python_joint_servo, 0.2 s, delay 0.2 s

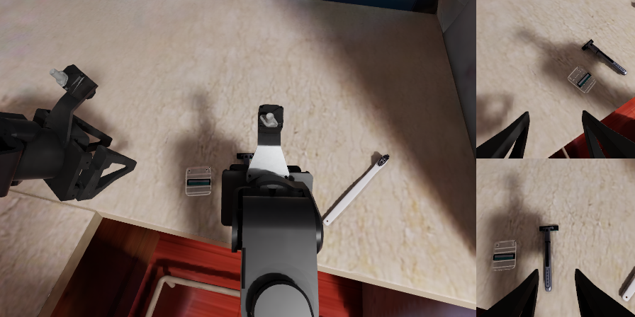R joints -30 -13 17 -78 7 -15 66, 578 -17 84, 70 7 -71, 8 -100 -2, 39. L joints 44 -32 -38 77 50 -15 -56, 585 189 111, 54 -43 -72, -62 -79 0, 58. Camera 362 -8 456, 56 6 -83, 10 -100 -1
right.servo_j([-0.519, -0.225, 0.288, -1.363, 0.122, -0.267, 1.149])
right.gripper.move(0.039)
left.servo_j([0.772, -0.562, -0.663, 1.338, 0.881, -0.269, -0.981])
left.gripper.move(0.058)

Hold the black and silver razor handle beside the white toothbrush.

right.servo_j([-0.583, -0.228, 0.346, -1.159, 0.067, -0.312, 1.082])
right.gripper.move(0.034)
left.servo_j([0.773, -0.612, -0.651, 1.292, 0.907, -0.369, -0.931])
left.gripper.move(0.060)
